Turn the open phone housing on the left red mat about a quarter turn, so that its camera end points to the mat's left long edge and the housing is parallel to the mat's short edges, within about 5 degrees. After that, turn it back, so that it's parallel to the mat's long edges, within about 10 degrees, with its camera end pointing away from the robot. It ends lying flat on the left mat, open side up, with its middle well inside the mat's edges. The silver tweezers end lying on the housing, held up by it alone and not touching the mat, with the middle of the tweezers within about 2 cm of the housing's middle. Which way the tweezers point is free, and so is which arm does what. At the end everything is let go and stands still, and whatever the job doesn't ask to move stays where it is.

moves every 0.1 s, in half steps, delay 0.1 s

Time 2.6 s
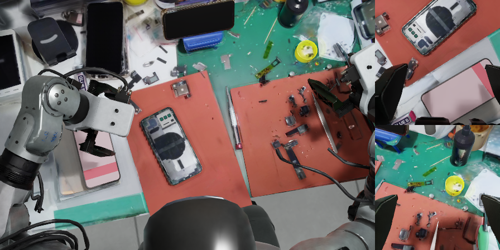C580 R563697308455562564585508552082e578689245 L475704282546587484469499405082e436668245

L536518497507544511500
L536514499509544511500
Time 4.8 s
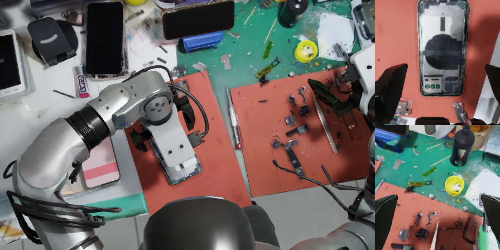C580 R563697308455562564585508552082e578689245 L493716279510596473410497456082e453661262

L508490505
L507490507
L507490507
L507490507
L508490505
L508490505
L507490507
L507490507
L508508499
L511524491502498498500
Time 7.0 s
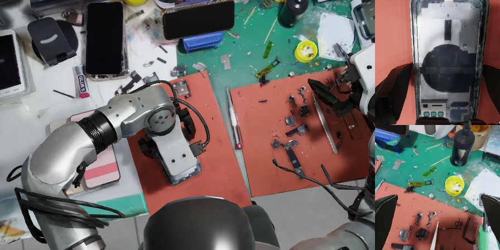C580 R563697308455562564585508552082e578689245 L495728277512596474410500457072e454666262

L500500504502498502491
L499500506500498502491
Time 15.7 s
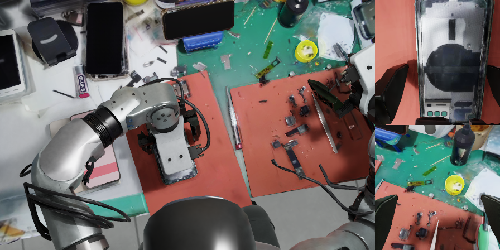C580 R563697308455562564585508552082e578689245 L495728278509596472404501473080e457669263

R505502486498504498500 L492452499500496502500
R507500487498506496500e514492483 L494426503502492500500e482444494
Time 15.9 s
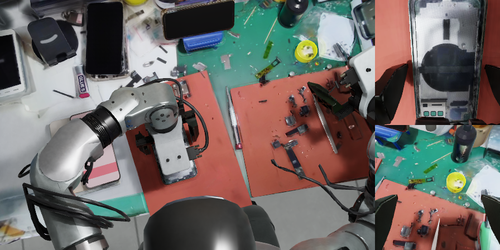C580 R563698307456563564586508551082e579689244 L494727277506596471404499474081e456667263

R505500488498506496500e513490485 L502430504502492498500e488444495
R500502484498504500500 L486440499498480498500
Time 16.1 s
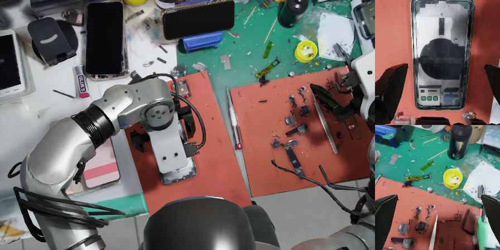C580 R565698306459565564587507549082e580689243 L492720278507596473404499471081e454663262

R502504482498504500500 L464444497494468495500
R505502486 L472456499498474496500
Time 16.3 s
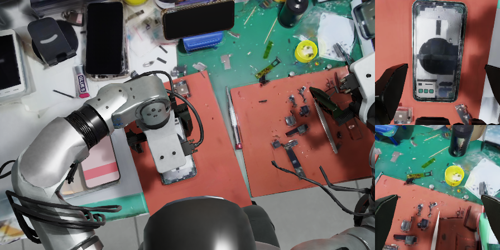C580 R565699304460565564588507548082e580688241 L490716278509596473406498465081e452659261

R503504484496504498500 L476466500498474496500
R506506478496506496500 L470470501498468496500e472470473
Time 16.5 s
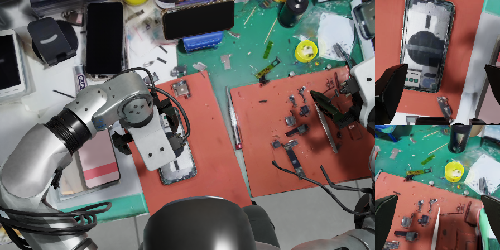C580 R565699303461566564588507547082e581688240 L486713277511595472410498456081e448657258

R509512473495510493500 L453470506498458496500e465468463
R511512473497510494500 L454476502498458496500
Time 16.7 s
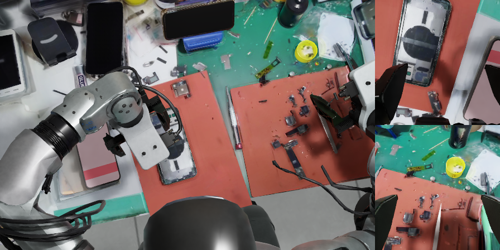C580 R565700301462568563589507545082e581688239 L482711277515595473415498447081e445655255

R511516471496510496500 L450484501496456496500
R513518471497512494500 L452484501498458496500
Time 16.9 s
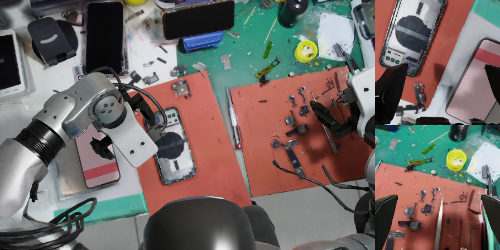C580 R566702298465569563590507543082e581689237 L477709277519595474424498436081e442653252

R513518471495510493500 L451484505500458496500
R513520473495510493500 L451486505500458496500
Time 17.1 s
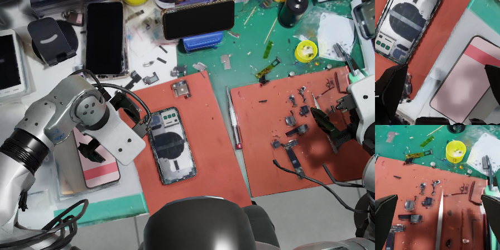C580 R566703295467571563591506541082e581690235 L471709277523594476433498426081e439653248

R515522473495510493500 L451488507500458496500
R513522473497512494500 L449490507501456494500
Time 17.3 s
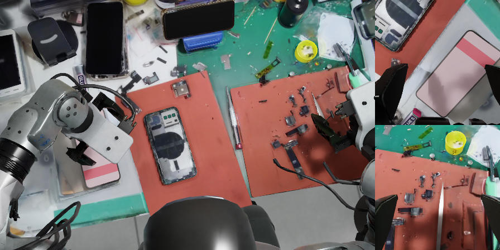C580 R567706293470573562592506539082e581691232 L467708277527594479443498418081e436653244

R512520475497512494500 L449492507501456494500
R510518477497510494500 L451494507500458496500
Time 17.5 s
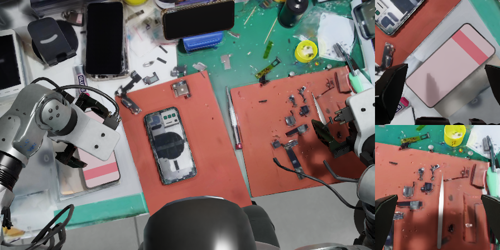C580 R568708290472574562593505536082e580692230 L462708277530594483455498411081e434652241

R507512485496508496500e504496480 L469494509500472496500
R505512488496506496500e506494480 L473496510502476496500
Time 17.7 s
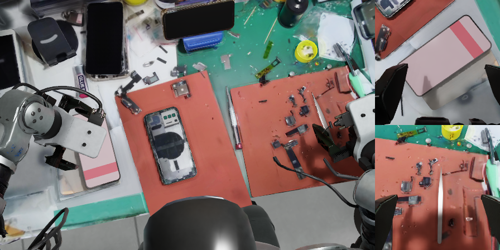C580 R570709289476574562594503533082e580693228 L457708277533593486466498406081e433653238

R497510488 L473496510502476496500
R501508488496504498500 L473494510502476496500
